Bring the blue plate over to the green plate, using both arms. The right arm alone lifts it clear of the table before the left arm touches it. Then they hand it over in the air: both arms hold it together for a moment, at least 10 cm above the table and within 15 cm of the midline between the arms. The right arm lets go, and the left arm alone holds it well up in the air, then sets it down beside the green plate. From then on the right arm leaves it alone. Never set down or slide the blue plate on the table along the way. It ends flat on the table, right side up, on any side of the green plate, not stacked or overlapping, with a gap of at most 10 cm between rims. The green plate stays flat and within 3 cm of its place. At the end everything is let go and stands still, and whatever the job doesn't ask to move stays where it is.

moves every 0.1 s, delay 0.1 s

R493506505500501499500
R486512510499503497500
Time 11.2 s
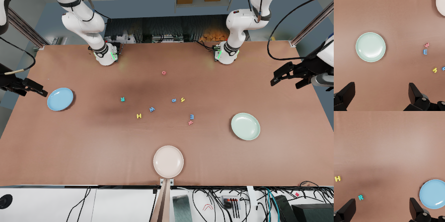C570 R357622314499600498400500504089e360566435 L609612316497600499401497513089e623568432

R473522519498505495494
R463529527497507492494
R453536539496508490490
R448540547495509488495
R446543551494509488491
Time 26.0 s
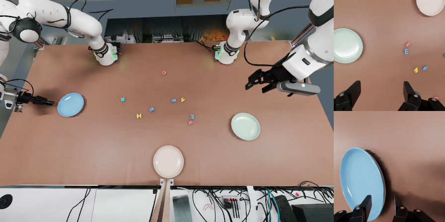C570 R279721347561579503421561498042e319601402 L590625320483598501402483511073e622567436

R520520501499502502500
R517517500498502502500
R512513498497503502495
R510509498497503502495
R507506497497503501480
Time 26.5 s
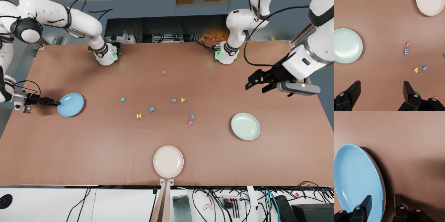C570 R285727348561579505421561498037e320601401 L590625320483598501402483511073e622567436

R506504496497503501484
R505503496496503501485
R505503495496503501500
R504503496496503501500
R504502495496503501500
R504502495496503502500
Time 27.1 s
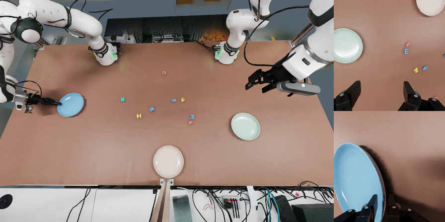C570 R285728348561579504421561499022e320601401 L590625320483598501402483511073e622567436

R504502497497502501500
R503500499
hold
hold
R498500501
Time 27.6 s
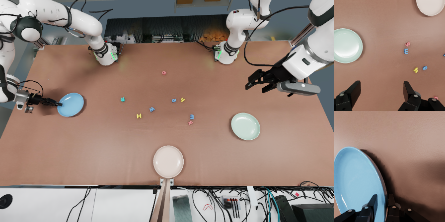C570 R287728347561580501420561499022e321600401 L590625320483598501402483511073e622567436

R498501501
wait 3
R500503499
R501505500
R501505500
R500505500
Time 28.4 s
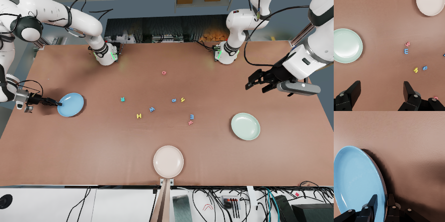C570 R286728348560580501420560499022e322600401 L590624320483598501402483511073e622567436

R499504499
R499504499
R499504499
R499504499
R499504499
R499504499
R499503499
R499502499500500500479
R499501498500500500479
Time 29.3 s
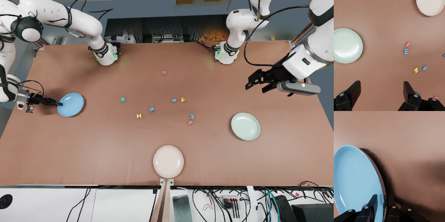C570 R287729348560580501420560499020e322600401 L590624320483598501402483511073e622567436

R499500498500500500480
R499499498500500500492
R499499498500500500492
R499499498500500500492
R499499498
R499499498
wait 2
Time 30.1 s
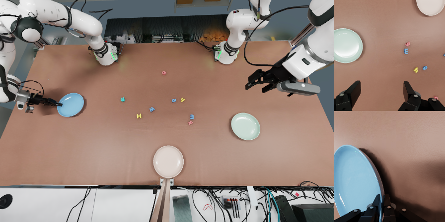C570 R286729347560580501420560498008e322600401 L590624320483598501402483511074e622567436

R500495500 L496502501
R501490501 L493504502500500502500
R506479501 L487508504500499503500
R512469501 L481510505500499504500
R526456502 L474513506499498506495
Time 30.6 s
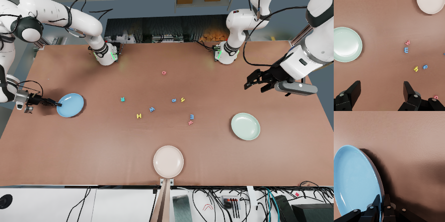C570 R286727346560580500420560497008e323598402 L589626321483599502402483512074e621567437

R539446504 L468515507499497508495
R561441507 L465516509500496510492
R577439511 L465516510500495510500
R588443515 L465516509500495510495
R592449517 L465515509500495510500
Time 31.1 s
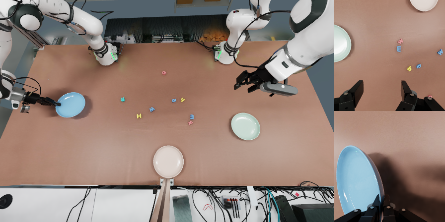C570 R303710341561579500421561497007e332587408 L579633325477597503403477511065e621566440

R593457518 L465515509500495510495
R593463518 L465515509499495510500
R592468517 L466514508499495510495
R591470516 L466514509500495510500
R591472515 L466513509500495510495
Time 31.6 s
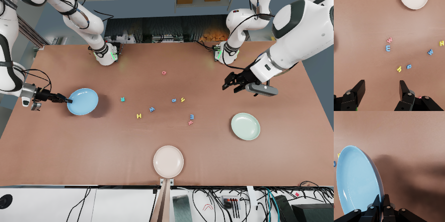C570 R336698341561579502421561497007e347573421 L568640329469595503405469509059e620566443

R591474513 L466513508500494510500
R591476513 L466513507500494510495
R590478512 L466513507500494510500
R589480512 L467513507500494510500
R588481512 L467513507500495510500
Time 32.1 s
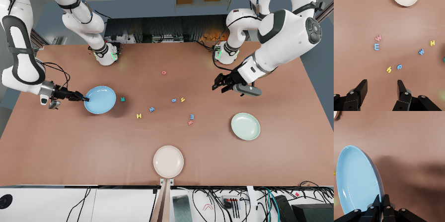C570 R371690340561579502421561497007e356567431 L558647333461592502408461506053e619565444

R586483512 L467513507500495510495
R585485511 L467513507500495510495
R584486511 L467512506500495510493
R583487510 L468512506499496510500
R583488509 L468513505499496510495
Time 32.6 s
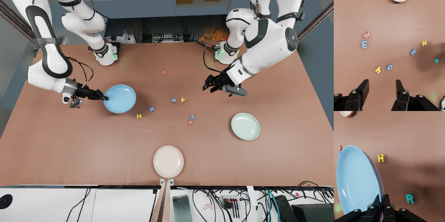C570 R406686340561579502421561498007e363565437 L547654337454589502411454502046e618565445

R582489508 L468513504499497510500
R583489505 L468514503499497510495
R583490502 L468515502500497510500
R584493499 L467516500500497510500
R585497496 L467518499500497510500
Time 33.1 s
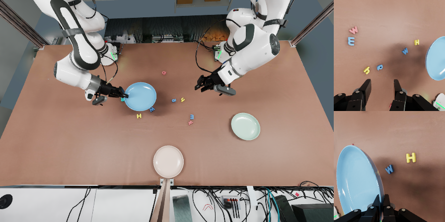C570 R439682342560580501420560497007e370566436 L538660342447585501415447500041e617565445

R579500495 L468518496500497509500
R573502493 L470518495500497507500
R561503493 L474516493500498506500
R551502493 L476514492500498505500
R537502494 L480510490499498505500
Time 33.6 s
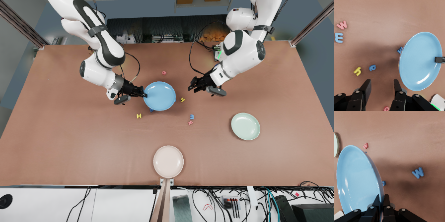C570 R467682341561579501421561499007e376569429 L530667344443582500418443499041e616566443

R527501495 L483507490499498505500
R514500497 L486504490500498505500
R505500498499499503493 L488501490500498504500
R500500499499499503493 L490500490500498504500
R498500500499499504493 L490499490499498504500
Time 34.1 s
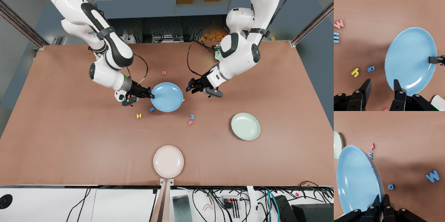C570 R474682340562578502422562499007e379571425 L528669344443582500418443499041e615566441

R497500501499499504493 L490499490500498504500
R497500502499500503493 L490499490500498504500
R498500502 L491500491500499504500
R499500502 L492500492
R498500502 L493499494
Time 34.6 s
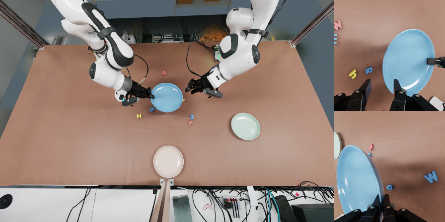C570 R474682340561579501421561498007e379572425 L527669342441580499420441498041e615567440

R498500502 L495498495
R498500502 L497497497
R498500502 L499498499
R498500502 L501498501
R498500502 L501499502
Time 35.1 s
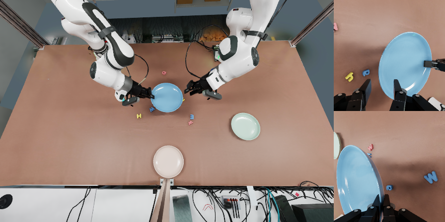C570 R474682339560580501420560498007e379571425 L525669341440580499420440498041e614567438

R498499502 L501500503
R498499502 L501500503
R499498502 L501500503
R499498502 L502500502
R499498501 L502500502
L502500502
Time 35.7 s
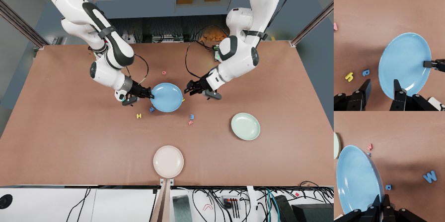C570 R473682340560580501420560498007e379571426 L525669341440580499420440498041e614567438

L502500502
L502500502
L505505502500500501500
L509511501500500502500
L505519501500500504500
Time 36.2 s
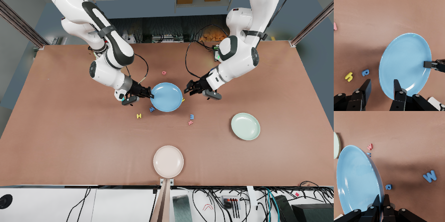C570 R473682340560580501420560498007e379571426 L525669341438579499421438498041e614567437

L500525499500500504500
L493528497500499505500
L487529495500499505500
L482529495500499504500
L479529495
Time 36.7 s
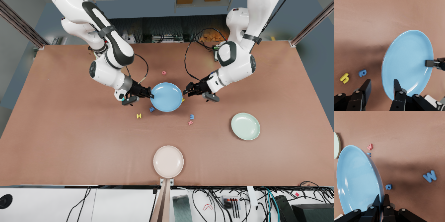C570 R473682340560580501420560498007e379571426 L523677342433574500426433498041e613569434

L479524494
L480519493
L483513491
L487510491
L490507491
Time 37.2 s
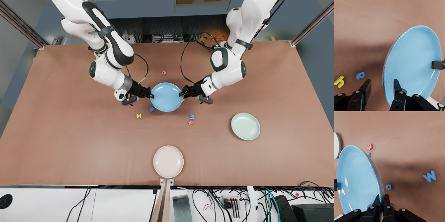C570 R473682340560580501420560498007e379571426 L518684343433574501426433498041e611571428

L492505491
L493503491
L494502491
L494502492
L495503492
L495503493499499501460
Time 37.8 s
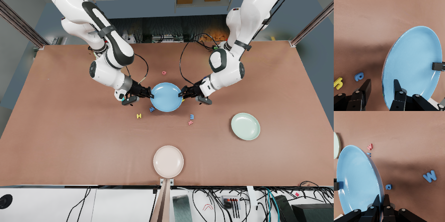C570 R473682340560580501420560498007e379571426 L517685342432574500426432498041e610571427

L495503494499500501460
L496503495500500501460
L498502497500500500477
L499500498500500500493
R502500501 L501499500500500500494
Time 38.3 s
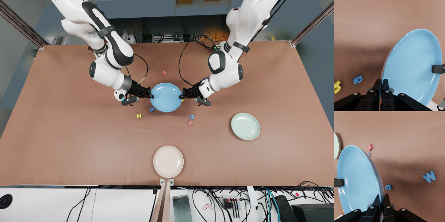C570 R473682340560580500420560499007e379571426 L516686341432573500427432498006e610572425

R503500501 L501499500500500500494
R503500501
R503500501
R503500501
R503500501
R503500501
R503500501
R503500501
R503500501
R503500501
R503500501
R503500501
R502500501
R502500501
R502500501
R502500501
R502500501
R502500501
R502500502501499500531
R501500502501499500531
R501500502501499500531
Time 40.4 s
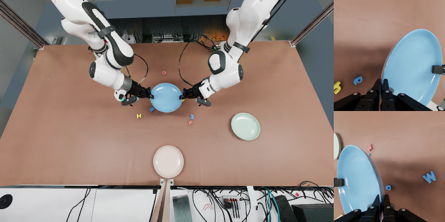C570 R474682341560580502420560498020e379571426 L516686340432573500427432497006e610572425

R497500497500501501518
R492502494500502501505
R490502493
R491502493
R493501495
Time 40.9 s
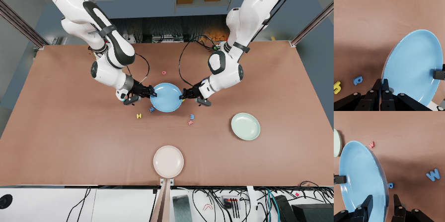C570 R474682341560580502420560498038e379571426 L516686340432573500427432497006e610572425

R495501497
R498500500
R499500501
hold
R493492501 L500500502
R487485501
R475468501499499501530
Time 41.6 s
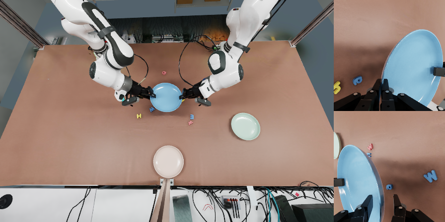C570 R473681339560580501420560499038e378571427 L516685340432573500427432498006e610572425

R464452502500499501530
R454439505500499501540 L511500500
R448433507500499501537 L521500499500500499494
R453442510499499501523 L541500498500500498494
R459455513499499502510 L558500497500500497494
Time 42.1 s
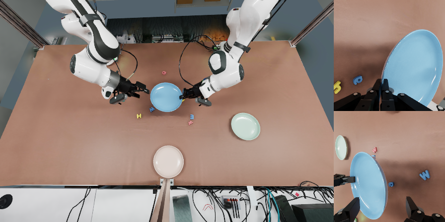C570 R460662336562579501421562499089e373567435 L518685340432573500427432498006e611572426

R473475514 L576501497500500496494
R484491513 L587501497500500495494
R491500511 L592504498500500494494
R493503510 L592506500500500494494
R494502509 L590509500500500494494
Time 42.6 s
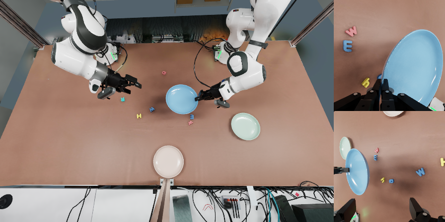C570 R455656338562579501421562499089e370565442 L547685336434576499425434497006e617569431

R494501508 L588513501500501495494
R495499507 L586518500500501495494
R496497506 L584523500500501495494
R497497504 L580532499500501495494
R498497502 L576541499500501495494
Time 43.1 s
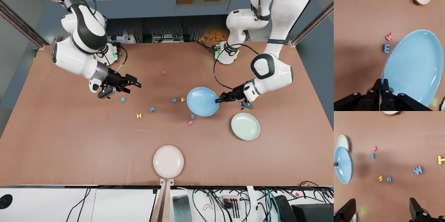C570 R454656340560580501420560498089e370564442 L579690335438579498421438498006e623568432

L564553499501501496494
L553563498502501497494
L537568497502501498494
R501502499 L526570495
R501501499 L515563492
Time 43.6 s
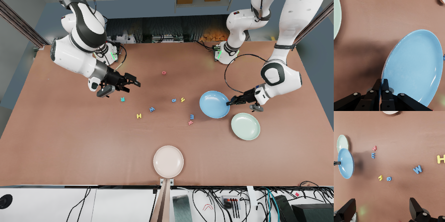C570 R453655340560580501420560498089e370564444 L598708337441580499420441498006e627572424

R501501499 L508555488
R501501499 L505546487
R501501499 L504539487
R501501499 L503531488
R501501499 L502527489
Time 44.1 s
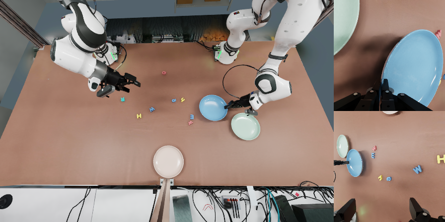C570 R453656340560580501420560498089e370564444 L600723337441581501419441498006e629578413

R501501499 L502522490
R501501499 L501519491
R501501499 L501516491
R501501499 L501513492
R501501499 L502512492
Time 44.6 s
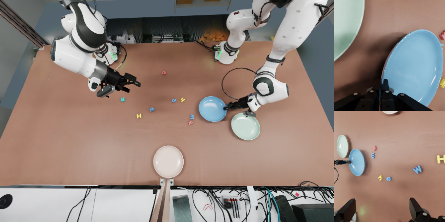C570 R453656340560580501420560498089e370564444 L600726336441581501419441498006e629580410

R501501499 L502511492
R501501499 L502511492
L502511492
L502510494
R501499499 L501508496
R501499499 L501504497
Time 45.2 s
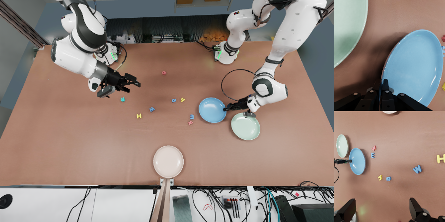C570 R453656340560580502420560498089e370564443 L600728335441581499419441498006e630581408

R501499499
R501499499
R501499499
R501499499
R501499499
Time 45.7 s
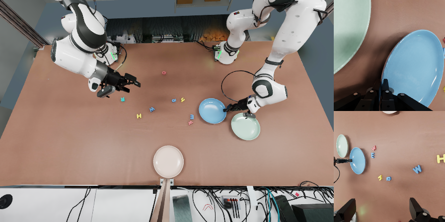C570 R453656340560580501420560498089e370564443 L601729334441581499419441498006e630582407

R501499499
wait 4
L500499501500500500514
L500498501500500500513
L504491502500500500513
L509485502
L519470502500500500527
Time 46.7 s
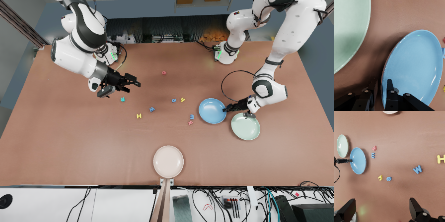C570 R454656340560580501420560498089e370564443 L601728333441581499419441498019e630581409

L528458503501501500527
L534446507501501500540
L538440509502501499540
L532446511503501499540
L525455513504501499529
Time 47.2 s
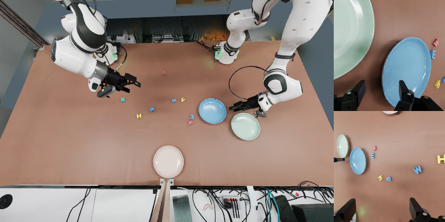C570 R454656340560580501420560498089e370564443 L611712331440580496420440500073e632576416

L514473514504501498516
L508488514504501498500
L504497514505501498500
L503501515505501498500
L504501515505501498500
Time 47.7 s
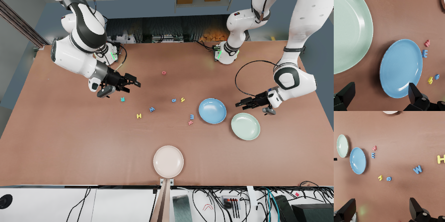C570 R454656340560580501420560498089e370564443 L614705331440580496420440500088e632573421

L504500514505501498500
L503499511504500499500
L503497507
L502497504
L500497502
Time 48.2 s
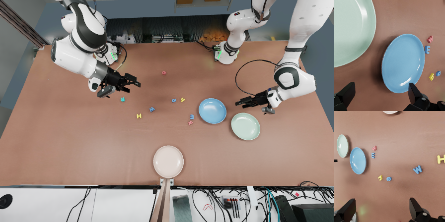C570 R454656340560580501420560498089e370564443 L615706334440580499420440498088e632573422

L499498501
hold
hold
hold
hold
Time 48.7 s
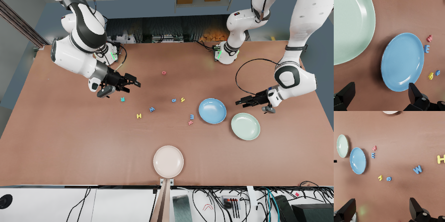C570 R454656340560580501420560498089e370564443 L614705335441580499420441498088e632573423

hold
hold
hold
hold
hold
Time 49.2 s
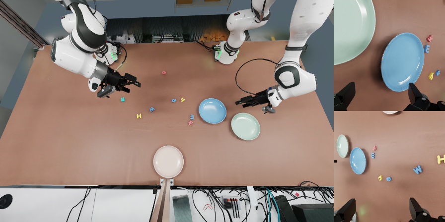C570 R454656340560580501420560498089e370564443 L615705335441580499420441498088e632573423

hold
hold
hold
hold
hold
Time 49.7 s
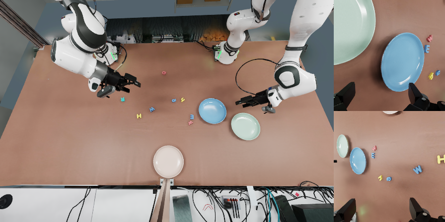C570 R454656340560580501420560498089e370564443 L615705335441580499420441498088e632573423

hold
hold
hold
hold
hold
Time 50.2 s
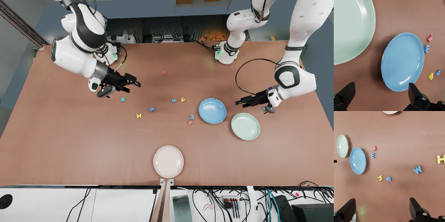C570 R454656340560580501420560498089e370564443 L615705335441580499420441498088e632573423

done
